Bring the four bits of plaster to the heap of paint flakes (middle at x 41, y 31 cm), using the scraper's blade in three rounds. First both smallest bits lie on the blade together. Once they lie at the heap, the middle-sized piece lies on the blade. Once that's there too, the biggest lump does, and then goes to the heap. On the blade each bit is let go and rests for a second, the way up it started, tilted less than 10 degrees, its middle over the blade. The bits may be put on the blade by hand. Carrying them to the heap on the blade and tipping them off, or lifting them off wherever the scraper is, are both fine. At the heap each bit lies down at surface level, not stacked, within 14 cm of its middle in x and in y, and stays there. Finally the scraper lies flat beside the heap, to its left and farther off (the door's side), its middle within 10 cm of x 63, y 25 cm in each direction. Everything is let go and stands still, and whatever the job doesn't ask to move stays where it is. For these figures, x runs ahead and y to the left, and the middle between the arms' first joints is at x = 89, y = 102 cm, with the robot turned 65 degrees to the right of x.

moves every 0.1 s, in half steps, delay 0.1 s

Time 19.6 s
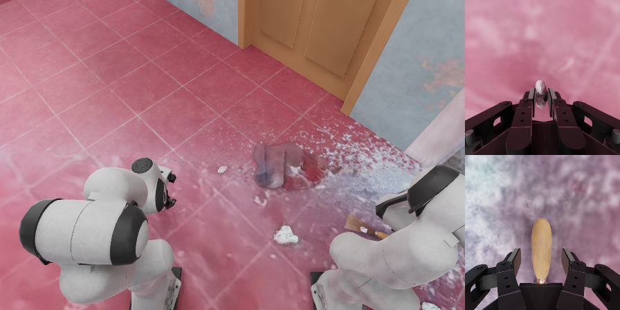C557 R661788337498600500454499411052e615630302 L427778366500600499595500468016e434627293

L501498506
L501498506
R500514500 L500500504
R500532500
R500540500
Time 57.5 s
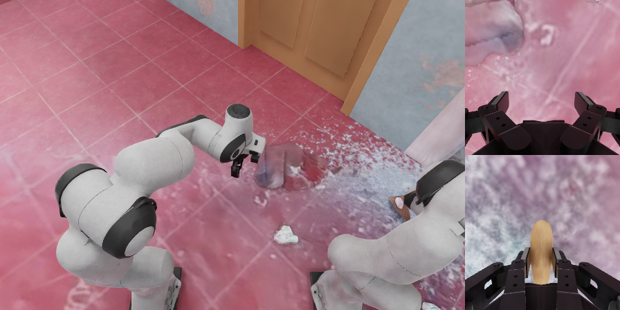C557 R685785338498600493401497488027e622633307 L506741391502600501471501404084e439629304

R506472518461498492490 L493496488
R505462520461498492490 L493496488
R506460519463498491490 L494496490
R508458507465498492490 L494496490
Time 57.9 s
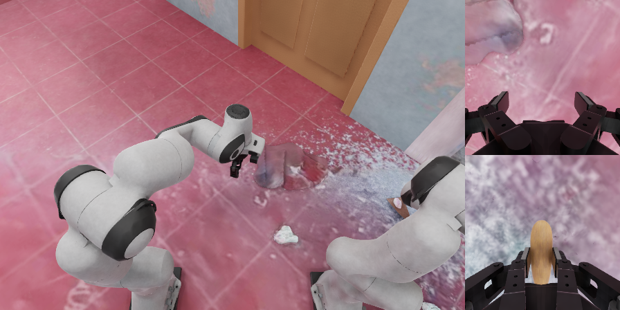C557 R685781341500597477401497488027e621634310 L506741391501600501471501404084e439628303

R511460498468498493490 L495496491
R512464477474498494490 L498496492
R515470462478498494490 L500498496
R513472439486498496490
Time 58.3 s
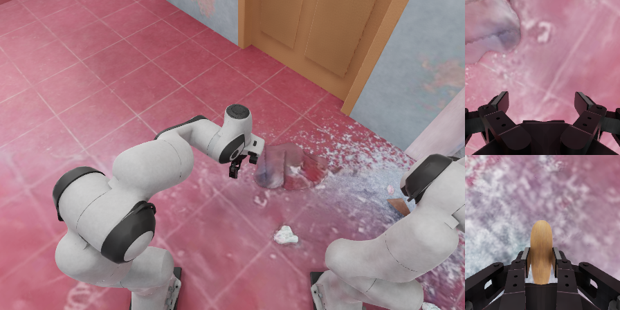C557 R685776341502592462401497489027e619634311 L505741390500600500470500405084e439628302

R513470426491498496490
R508452422502498496490
R502434423511496498490
R485446462514496501490
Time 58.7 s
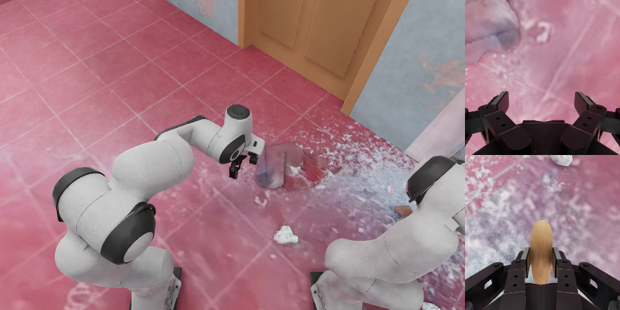C557 R689772332502591459400499491027e618632308 L505741389500600500470500405084e439628302

R470462501513494502490
R458486543513492502490
R448504569511492503490
R444516587514494504490
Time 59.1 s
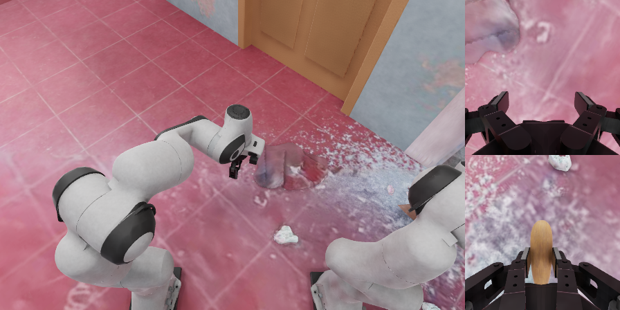C557 R688767333503593464400499491027e615630302 L505741389500600500470500405084e439628302

R457514566511496503490
R465518568512498500490
R470520573512498500490
R470524584513498499490
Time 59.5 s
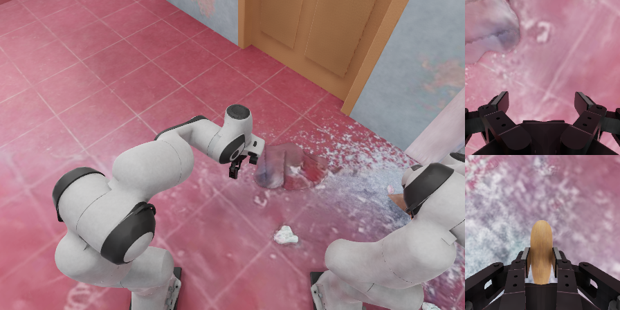C557 R681768344501595468401498489027e614630304 L505741390500600500470500405084e439628302

R476520574511498498490
R476522578511498498490
R476522583513500499490
R475522593513500499490
